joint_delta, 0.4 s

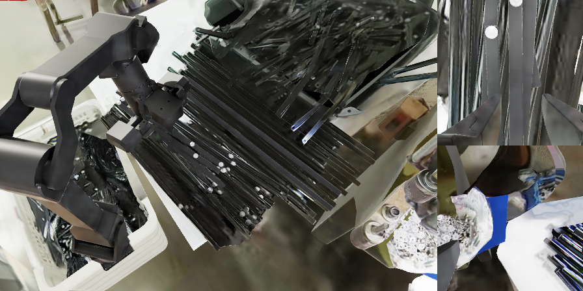R joints 1 70 74 -44 -1 0, 354 -226 276, 75 1 -66, 1 -100 -1, 86. L joints 40 91 65 -74 18 115, 213 339 93, 7 -35 -94, -96 -29 3, 28. Camera 98 11 713, 27 34 -90, 79 -61 0

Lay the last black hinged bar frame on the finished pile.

L500495544452500500499
